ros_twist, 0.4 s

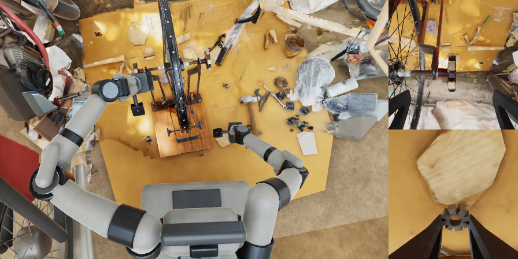R 430 -198 38, 3 -2 -100, 100 1 3, 27. L 523 223 446, 52 8 -85, -17 99 -1, 89. Camera 23 24 1359, 32 -2 -95, -2 -100 1

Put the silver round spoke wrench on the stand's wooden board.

right_twist: {linear: {x: -0.007, y: 0.063, z: 0.000}, angular: {x: -0.03, y: -0.01, z: 0.66}}
right_gripper: {position: 0.017}
left_twist: {linear: {x: 0.000, y: 0.000, z: 0.000}, angular: {x: 0.00, y: 0.00, z: 0.00}}
left_gripper: {position: 0.090}
